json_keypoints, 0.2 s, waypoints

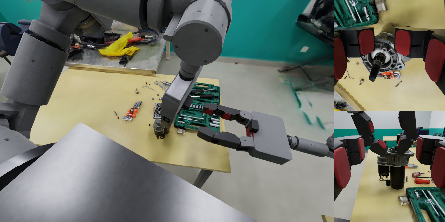R 498 67 214, -18 98 2, 98 18 -1, 106. L 475 197 172, 16 21 -96, -99 6 -15, 12. Base. Head 29 50. Camera 129 31 674, 56 31 -76, 48 -88 0
{"right": {"points": [520.2, -50.4, 211.4, 436.3, 55.9, 214.9, 560.1, 79.0, 213.6]}, "left": {"points": [455.8, 171.4, 287.9, 458.9, 197.6, 169.8, 491.0, 195.8, 174.7]}, "base": [0.0, 0.0, 0.000], "head": [0.509, 0.872]}

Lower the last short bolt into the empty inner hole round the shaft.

{"right": {"points": [519.7, -50.5, 214.0, 437.2, 56.8, 217.4, 560.7, 78.5, 216.1]}, "left": {"points": [455.3, 166.0, 327.9, 418.6, 194.1, 204.0, 528.4, 187.9, 219.8]}, "base": [-0.1, 0.0, 0.000], "head": [0.508, 0.871]}
